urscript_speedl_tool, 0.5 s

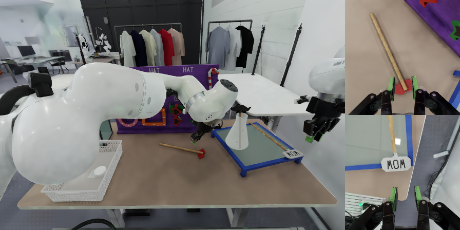R 548 399 490, -1 100 0, 97 0 23, 32. L 99 476 602, -25 91 34, 69 -8 72, 31. Camera 558, -2 48 88, 100 4 0

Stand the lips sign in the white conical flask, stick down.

speedl(in_tool([0.000, 0.000, 0.000, 0.00, 0.00, 0.00]), a=5) # right
rq_move(154) # right
speedl(in_tool([-0.012, -0.002, -0.007, 0.33, -0.23, -0.59]), a=5) # left
rq_move(155) # left
